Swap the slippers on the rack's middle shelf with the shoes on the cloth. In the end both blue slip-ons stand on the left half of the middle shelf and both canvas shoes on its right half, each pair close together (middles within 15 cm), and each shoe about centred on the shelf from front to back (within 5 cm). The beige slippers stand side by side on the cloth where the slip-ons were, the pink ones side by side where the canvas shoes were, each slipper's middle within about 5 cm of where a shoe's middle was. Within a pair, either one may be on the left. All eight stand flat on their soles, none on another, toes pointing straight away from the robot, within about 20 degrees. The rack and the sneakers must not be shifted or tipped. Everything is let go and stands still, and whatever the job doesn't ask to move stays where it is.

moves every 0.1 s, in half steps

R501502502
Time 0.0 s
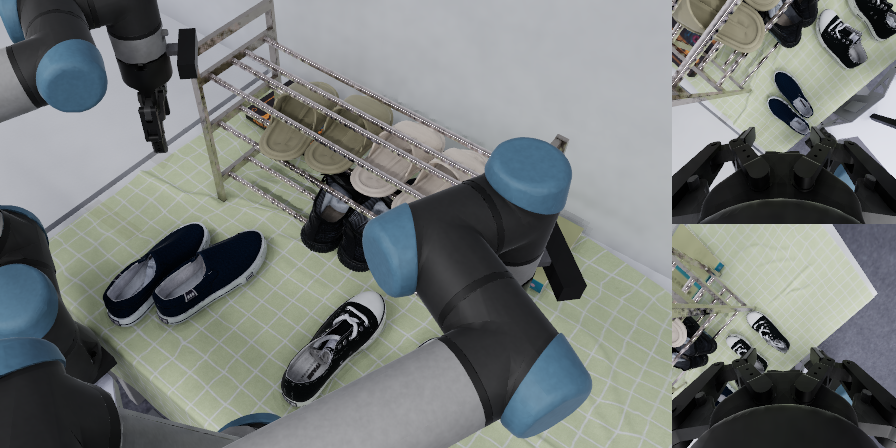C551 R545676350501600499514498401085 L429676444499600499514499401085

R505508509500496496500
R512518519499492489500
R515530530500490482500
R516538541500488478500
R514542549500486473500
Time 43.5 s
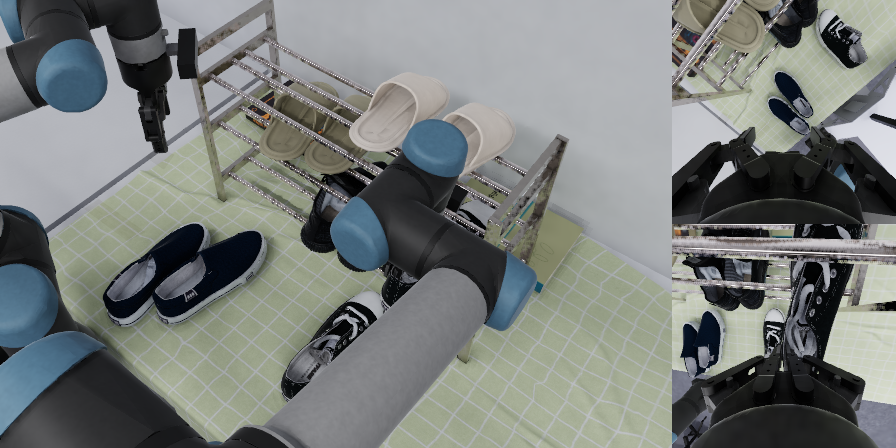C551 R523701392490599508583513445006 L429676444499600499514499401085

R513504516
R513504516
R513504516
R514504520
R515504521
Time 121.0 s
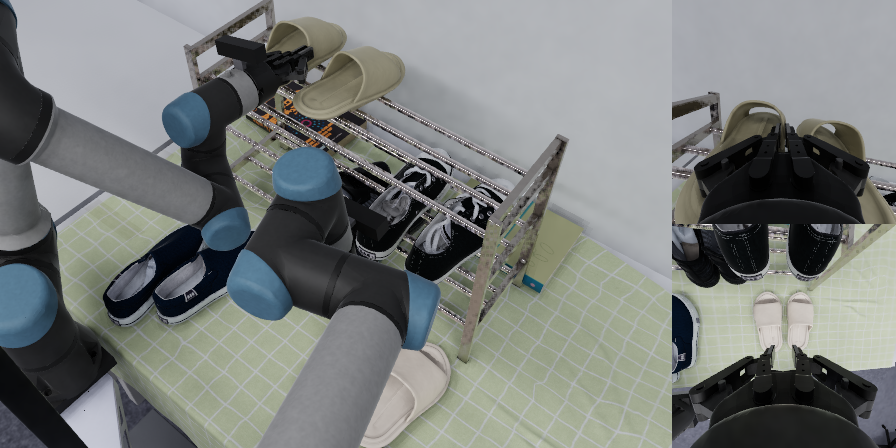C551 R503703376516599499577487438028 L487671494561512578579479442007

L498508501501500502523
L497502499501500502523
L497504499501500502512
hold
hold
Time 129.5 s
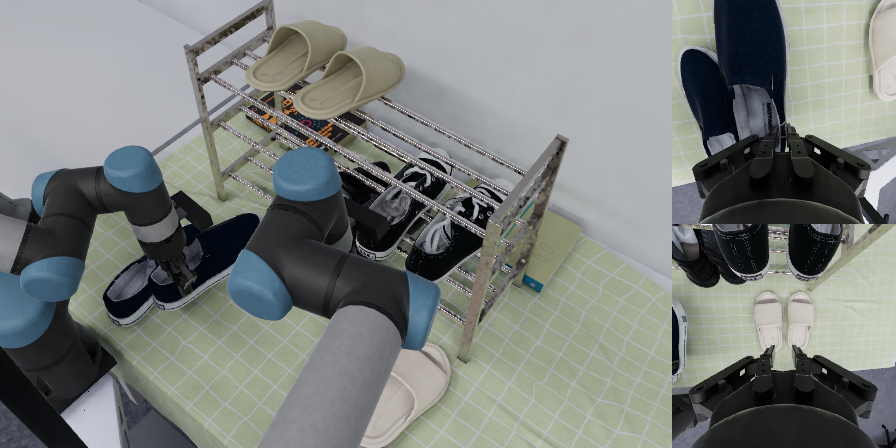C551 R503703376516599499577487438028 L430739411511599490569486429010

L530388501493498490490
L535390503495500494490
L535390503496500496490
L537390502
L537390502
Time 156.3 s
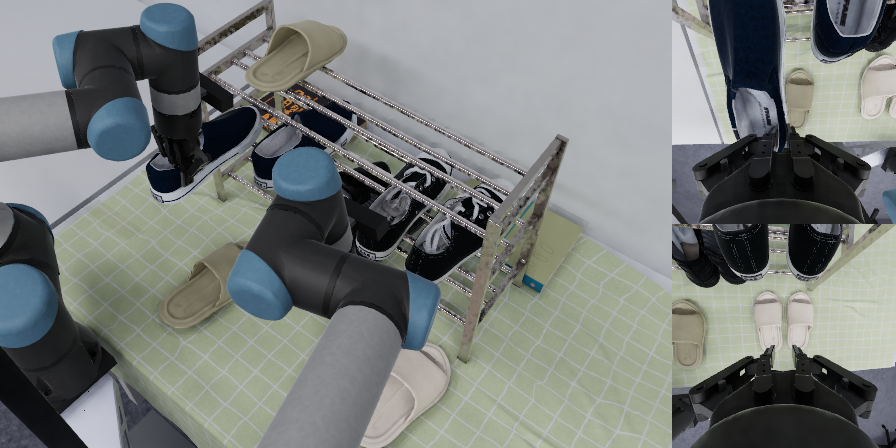C551 R503703376516599499577487438028 L436699443489599494575504435010

L584522614504502507490
L558522583
L525512541
L505502511
hold
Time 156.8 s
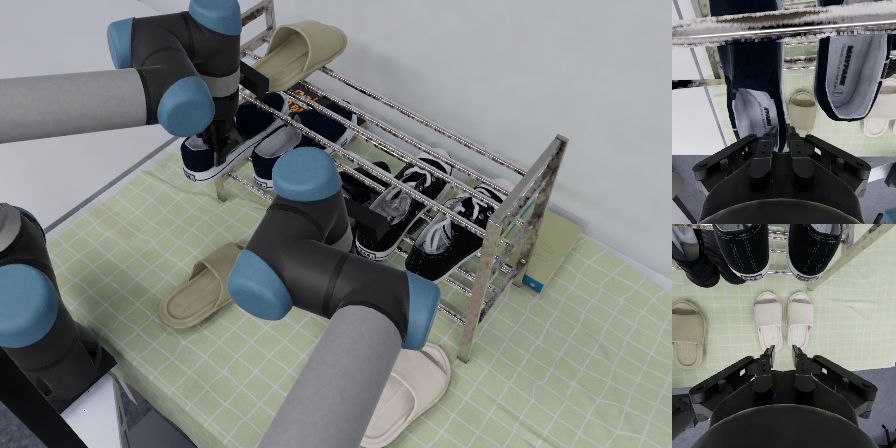C551 R503703376516599499577487438028 L445702456487599495575507434010

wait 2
L508500512
L514500520
L521502528
L516502519
L517502521
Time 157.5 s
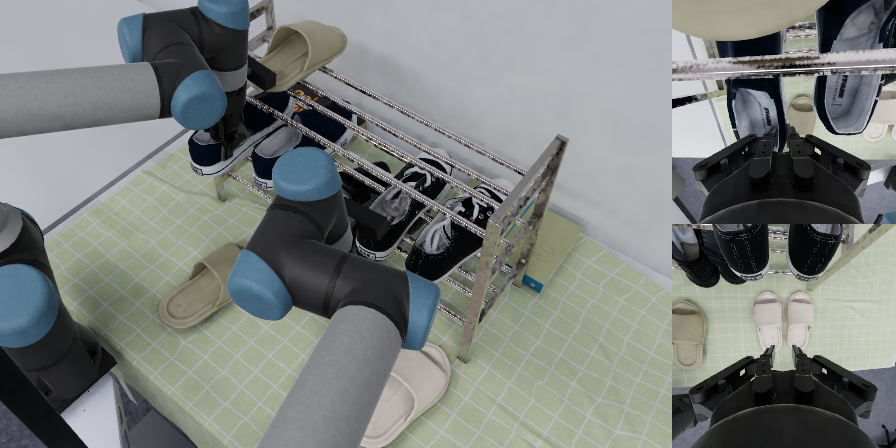C551 R503703376516599499577487438028 L448702460487599495575507434010

L517500521
L522500527
L522500527
L522502527
L514502520
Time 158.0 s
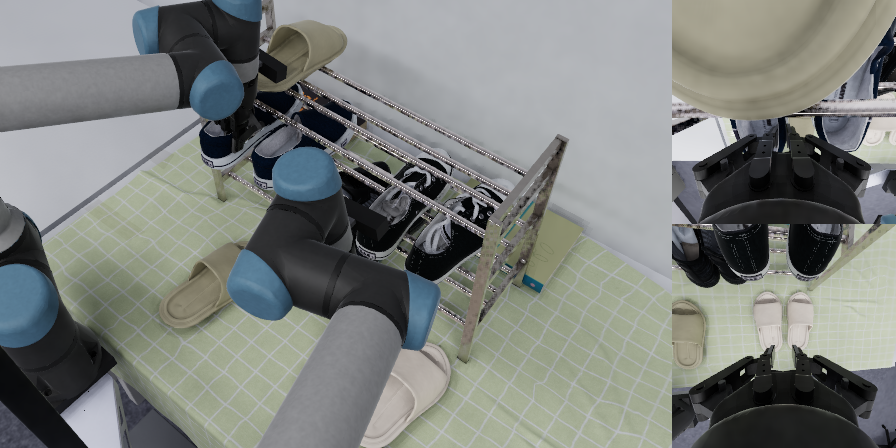C551 R503703376516599499577487438028 L453702465487599495575507434010

L513502516
L512504514
L511504512500500500514
L505502506500500500514
L501500502500500500514
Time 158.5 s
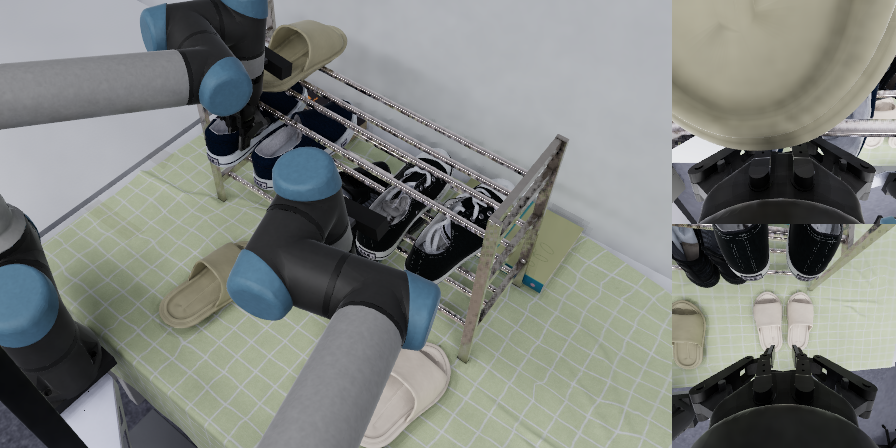C551 R503703376516599499577487438028 L455702467487599495575507434021

L500500500501500502506
hold
hold
hold
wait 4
L493456490
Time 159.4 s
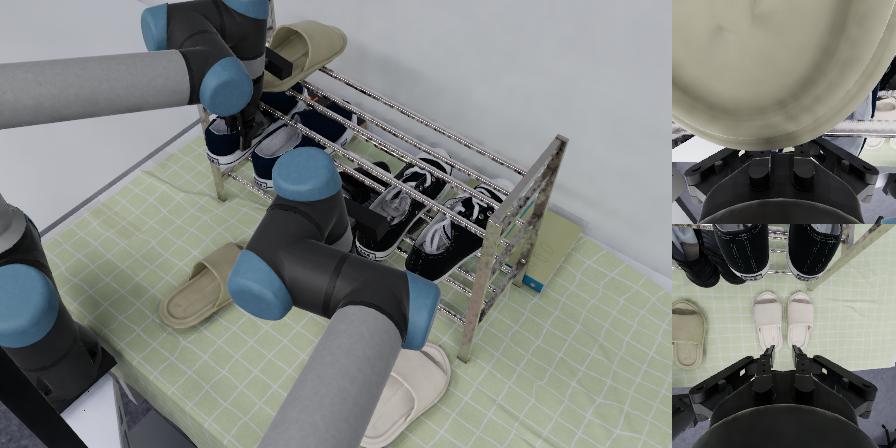C551 R503703376516599499577487438028 L454702467486599495575508434024

L486412480
L504382494503500492500
L525388514504502487500
L548400538507500483506
L555410546507498483506
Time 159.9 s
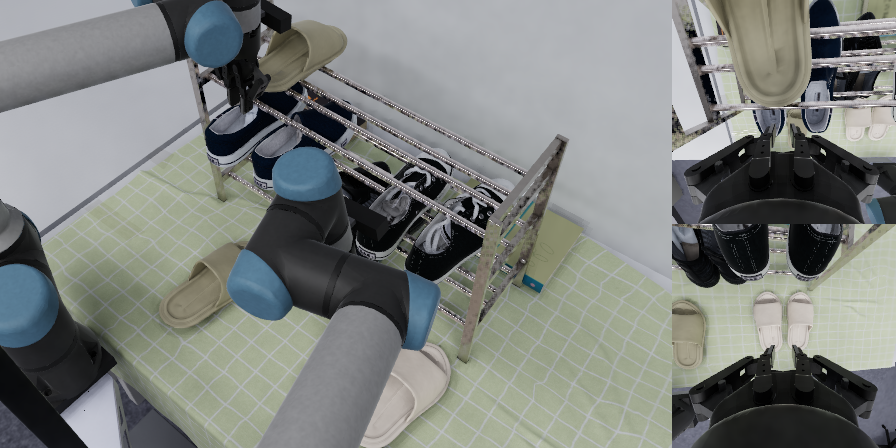C551 R503703376516599499577487438028 L459678470493600498575504434026

L562420556508496480506
L565422559508496480500
L567424562510494479500
L570424563510494479500
L571426565509494478500
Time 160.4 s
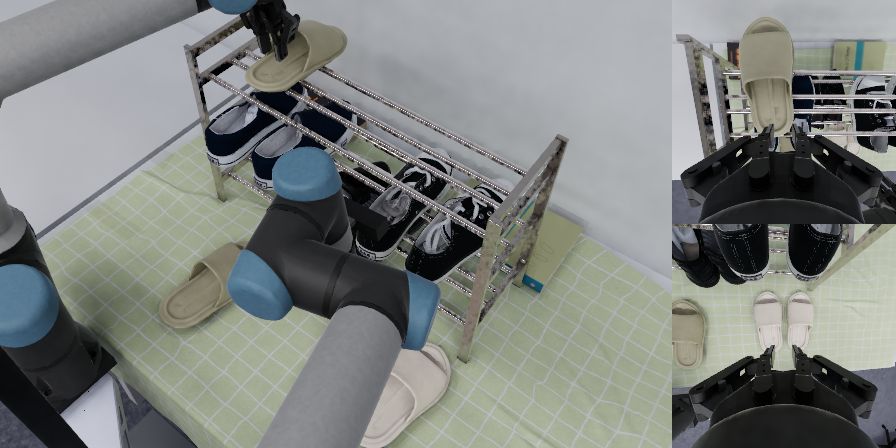C551 R503703376516599499577487438028 L473662482508600505577497437029

L572426567507494479500
L544456543504496487500
L516482519502498495500
hold
hold
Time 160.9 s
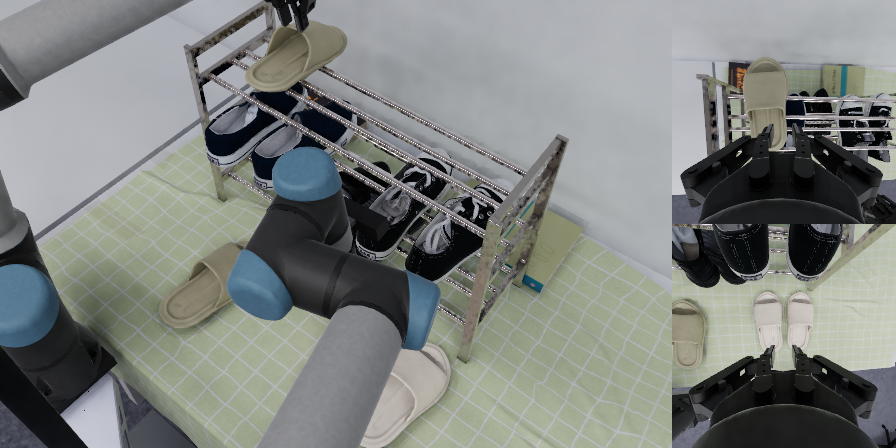C551 R503703376516599499577487438028 L482653490517598509578492438029

hold
L501510502
L504522503
L506530504
L506532504
L508534503
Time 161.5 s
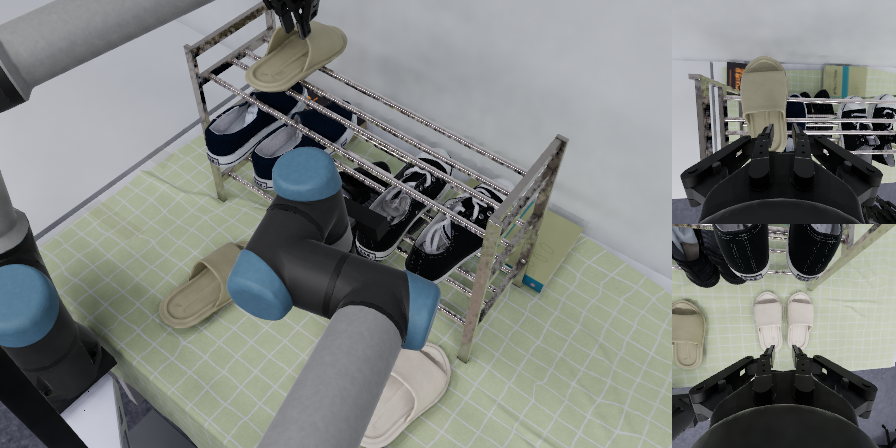C551 R503703376516599499577487438028 L483658491517598509578492438029

L508536503
L508536503
L505530502
L505532502
L505534502
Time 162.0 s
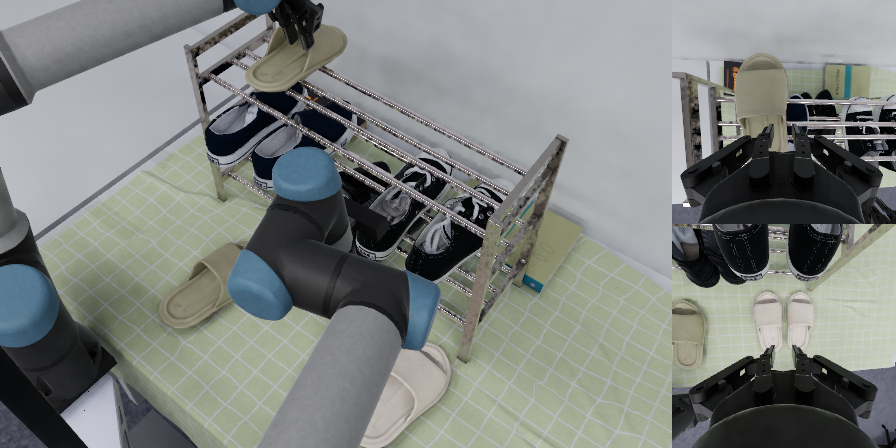C551 R503703376516599499577487438028 L484664491517598509578492438029

L507538501500502500500
L507536501
L507538501
L505528502
L504528500
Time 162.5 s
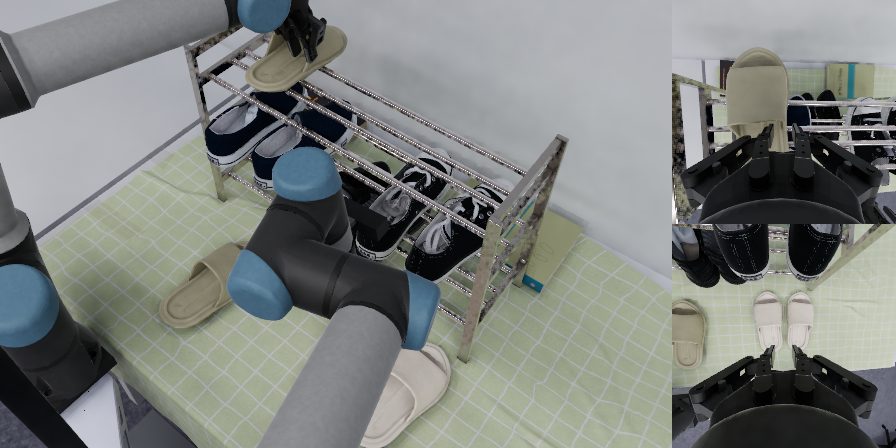C551 R503703376516599499577487438028 L485671492518598509578492438029

L506530499
L508530503
L510522506
L506512504498500501470
L503508501498500501470
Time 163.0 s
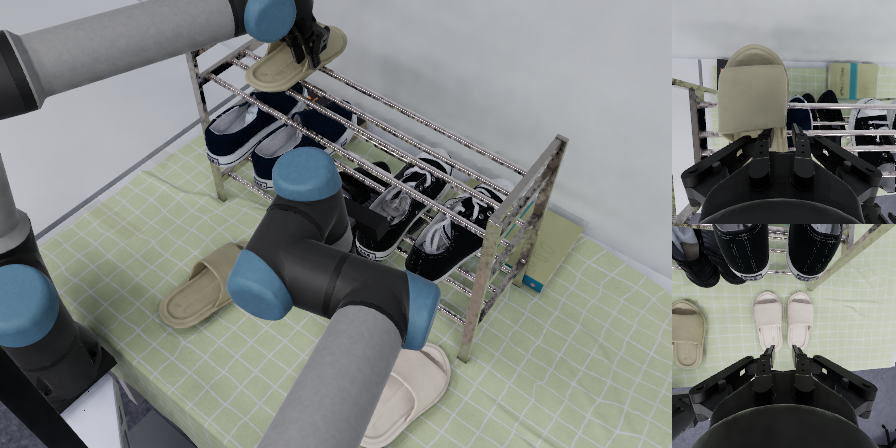C551 R503703376516599499577487438028 L487675493517598509578492438021

L500504500498500501471
L501502502501500502486
L500502500501500502493
L500504500500500500493
L500502500500500500493
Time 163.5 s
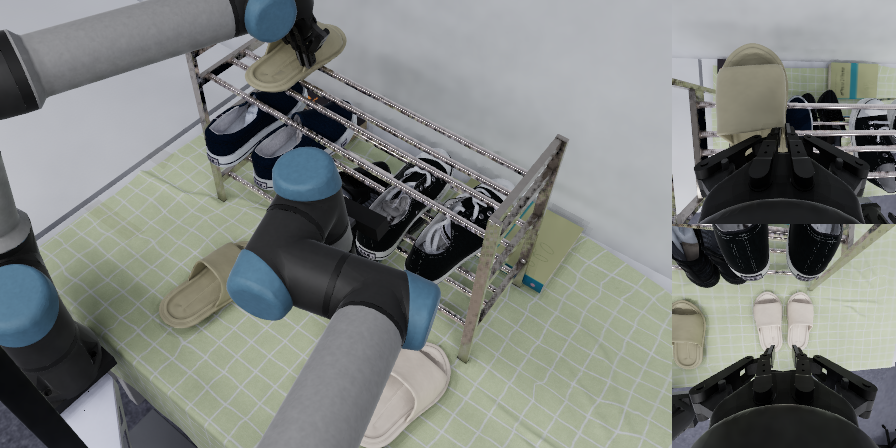C551 R503703376516599499577487438028 L487675493517598509578492438007

hold
hold
hold
hold
L500492500
L500480500
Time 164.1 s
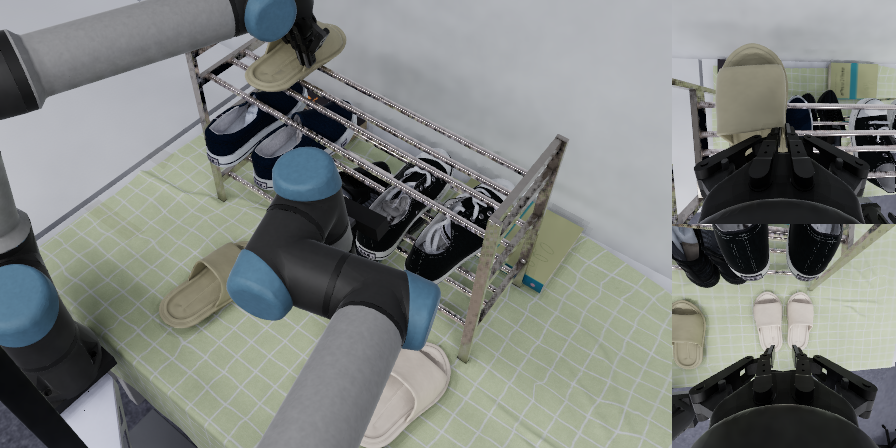C551 R503703376516599499577487438028 L487674493517598509578492438007

L496446493
L491418487
L492434488
L497468495
L501494497
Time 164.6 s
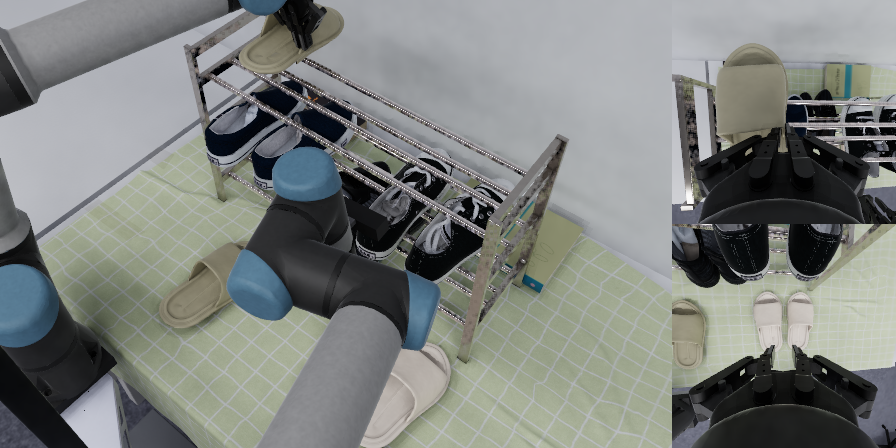C551 R503703376516599499577487438028 L486664491516598509578492438007

L502494499
L500496500
hold
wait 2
L494496492
L476490470
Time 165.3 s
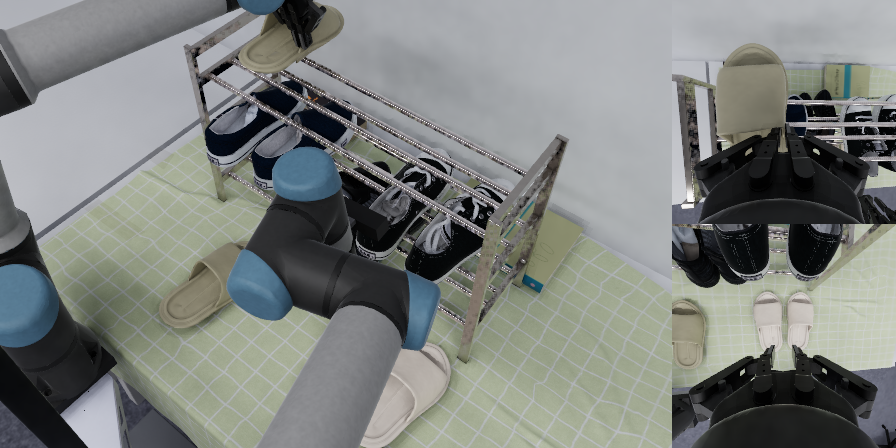C551 R503703376516599499577487438028 L485663490517598509578492438007

L450482440
L422478407497498499493
L398482386
L376492370
L357510364
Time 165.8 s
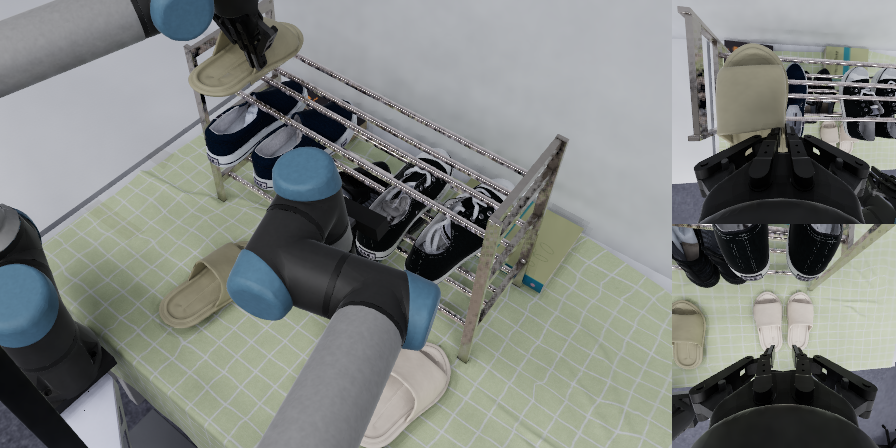C551 R503703376516599499577487438028 L464660467517598508578491439007

L347528362498498501493
L342550369
L346568381497496499493
L356586396
L371594413
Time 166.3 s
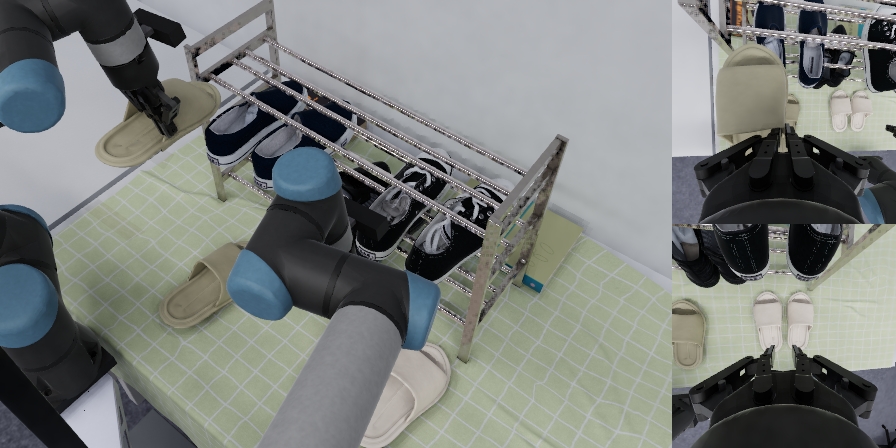C551 R503703376516599499577487438028 L429673440518598507580490440007

L391596430498498501493
L413588448
L437572464
L462546479
L484522490
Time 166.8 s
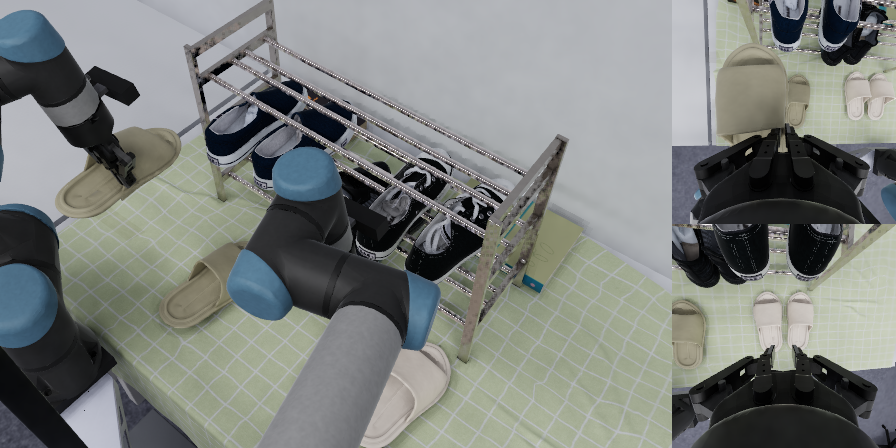C551 R503703376516599499577487438028 L413689430518598507580490441007

L496508497
L499504498
L499504498
L499504498
L498504501
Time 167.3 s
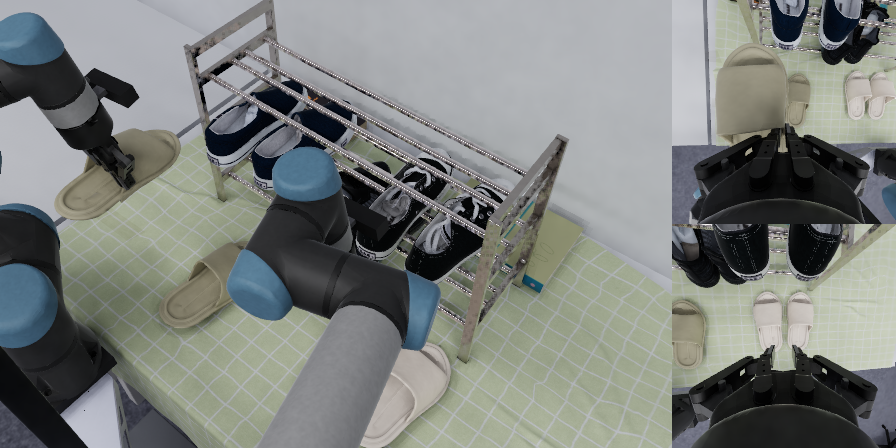C551 R503703376516599499577487438028 L413689430518598507580490441007

hold
hold
hold
hold
L505510502
L521532505
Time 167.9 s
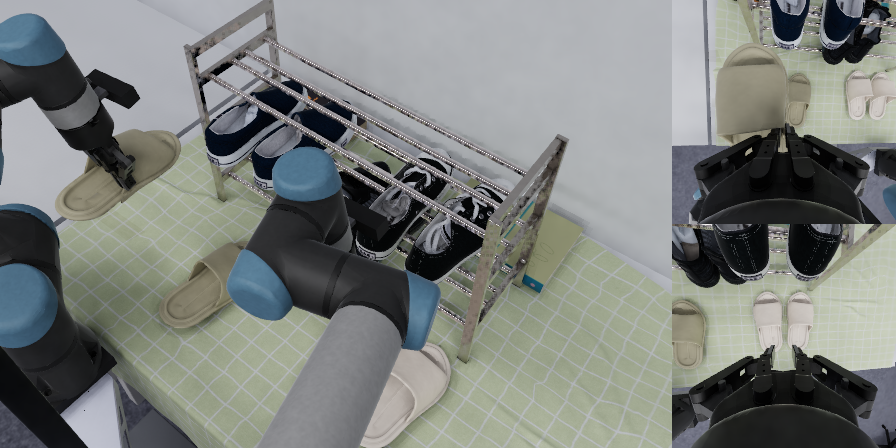C551 R503703376516599499577487438028 L413691430517598507580490441007

L538566510502500504493
L552598510501500506493
L554626509502500508493
L547644505502500508493
L536654500505502509493
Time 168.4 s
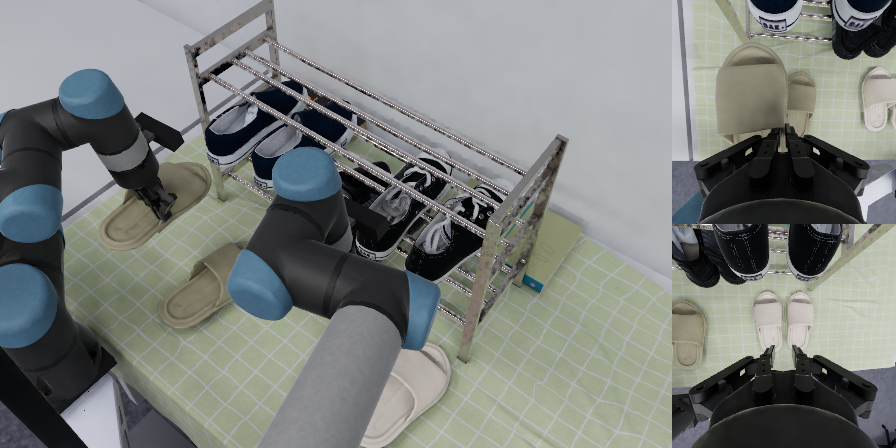C551 R503703376516599499577487438028 L424717432512599508581495441007

L520654495505502509493
L500646491504502507493
L485630488504500507493
L476606488504500507493
L477578489503500505493
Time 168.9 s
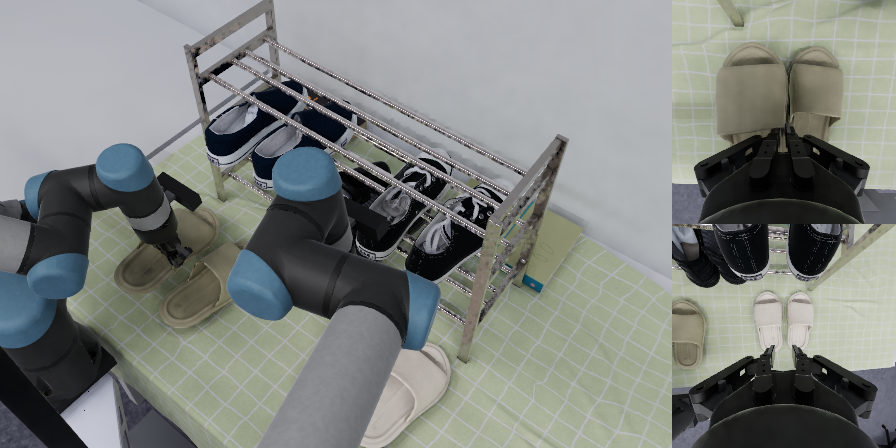C551 R503703376516599499577487438028 L422747429506599511580502440007

L484546495
L493518499
hold
hold
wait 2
L503506501
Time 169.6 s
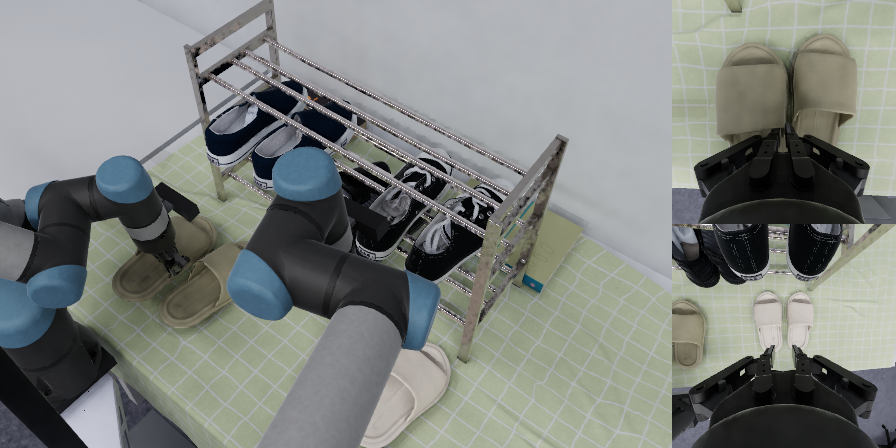C551 R503703376516599499577487438028 L421751429506599511580502440007

L503514501
L500520500
L500518500
L499512498500500500520
L500506500500500500520
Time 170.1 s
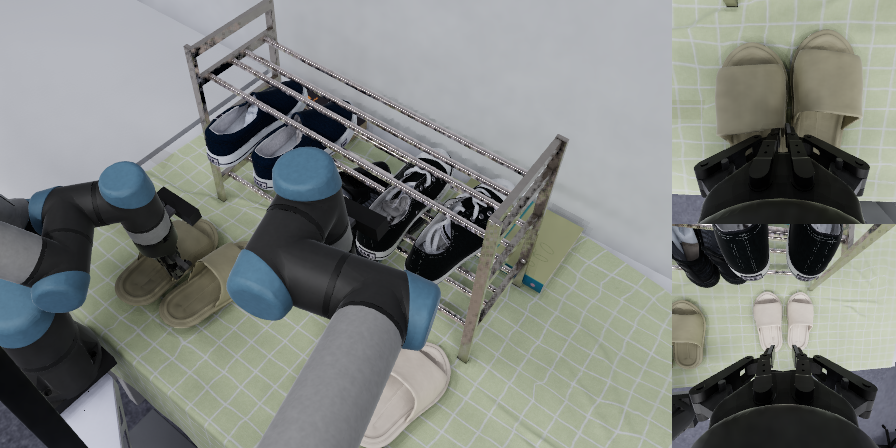C551 R503703376516599499577487438028 L421754429506599511580502440012

L497502499500500500520
L498500501501500502511
hold
hold
hold
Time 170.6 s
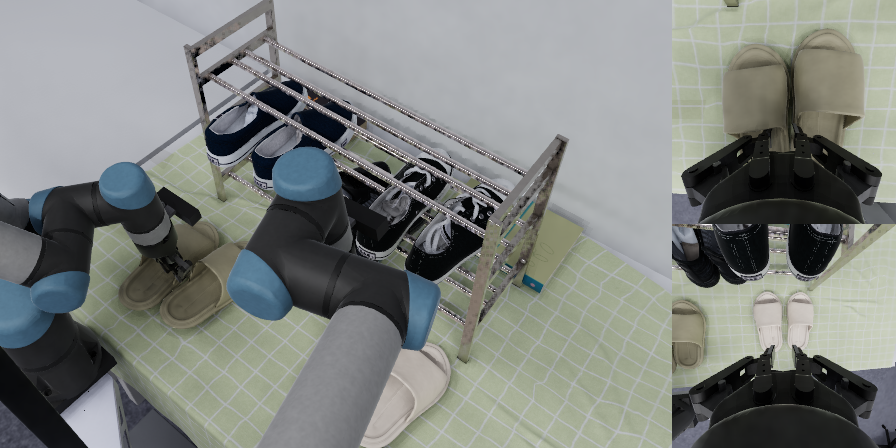C551 R503703376516599499577487438028 L421754429505599512580503440028

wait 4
L499452494
L496406488
L499374489
L501380493
L504384494
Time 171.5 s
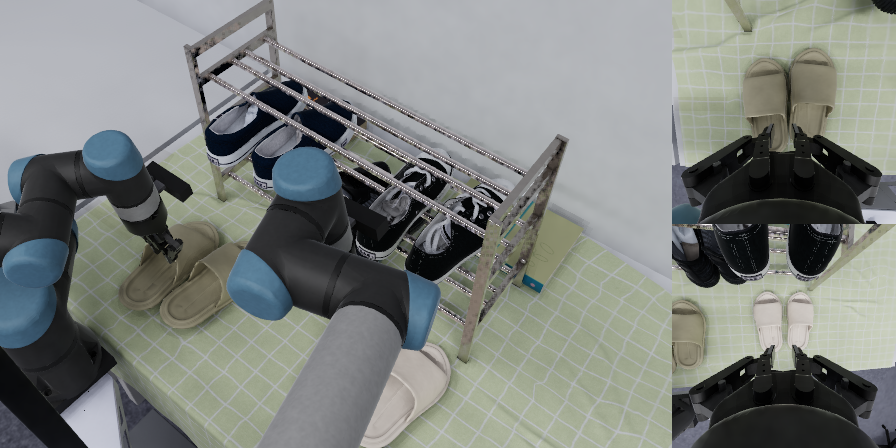C551 R503703376516599499577487438028 L420736427505599511580503440028

L505384493
L505384493
L505384493
L505386488
L507386483
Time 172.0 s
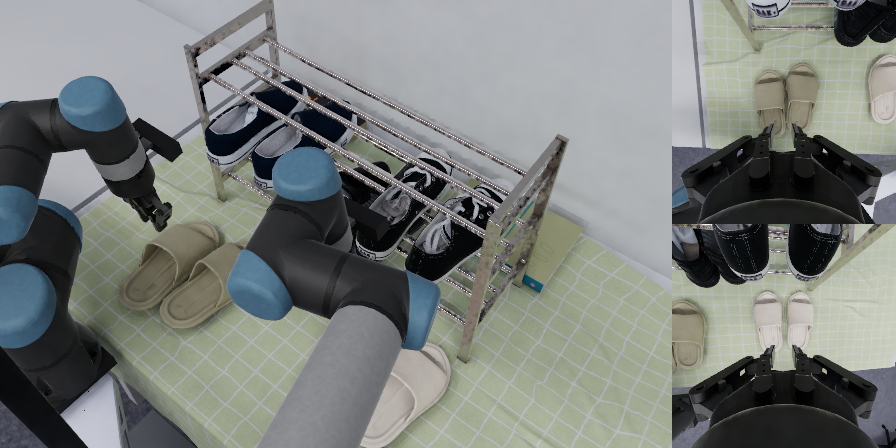C551 R503703376516599499577487438028 L421707425505599511580503440028

L505428488
L504468494
L500500500
hold
hold
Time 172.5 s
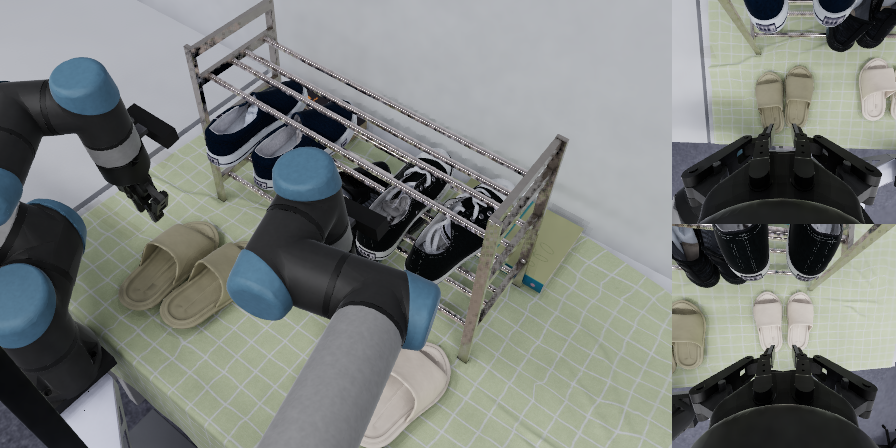C551 R503703376516599499577487438028 L421701424505599511580503440028

hold
hold
hold
hold
hold
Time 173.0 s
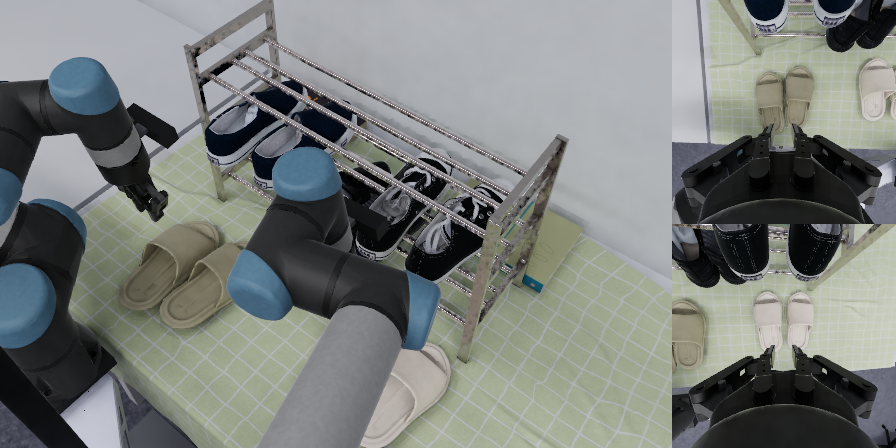C551 R503703376516599499577487438028 L421701424505599512580503440028

hold
hold
hold
hold
hold
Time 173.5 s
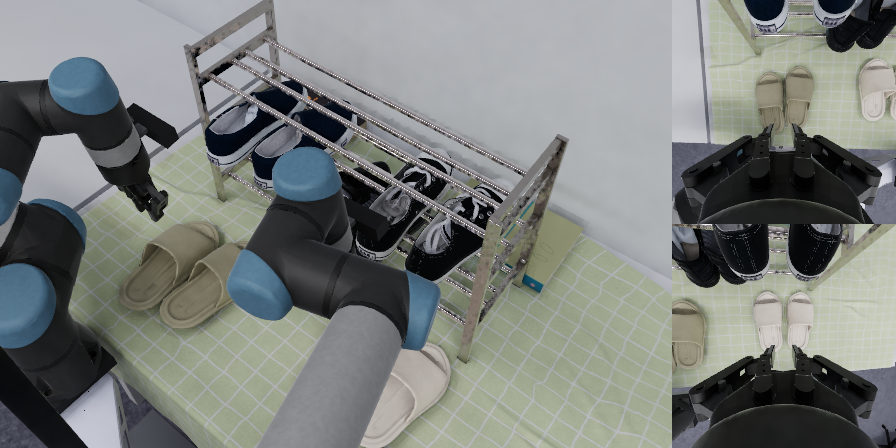C551 R503703376516599499577487438028 L421701424505599512580503440028

done
